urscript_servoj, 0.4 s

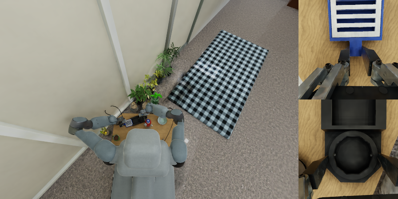R joints -1 79 -78 57 19 -10 -47, 425 54 79, -14 31 -94, 91 42 0, 84. L joints -7 -32 98 -91 -49 19 12, 338 271 84, 9 -24 -97, -93 -37 0, 20. Camera -4 -20 1557, 42 -1 -91, 2 -100 2
servoj([-0.0211, 1.3747, -1.3648, 0.9926, 0.3327, -0.1827, -0.8189]) # right
rq_move(43) # right
servoj([-0.1139, -0.5583, 1.7040, -1.5968, -0.8467, 0.3380, 0.2131]) # left
rq_move(205) # left

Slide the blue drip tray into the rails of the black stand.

servoj([-0.0210, 1.3759, -1.3649, 0.9925, 0.3332, -0.1854, -0.8187]) # right
rq_move(145) # right
servoj([-0.1117, -0.5799, 1.6956, -1.5965, -0.8621, 0.3527, 0.2036]) # left
rq_move(255) # left
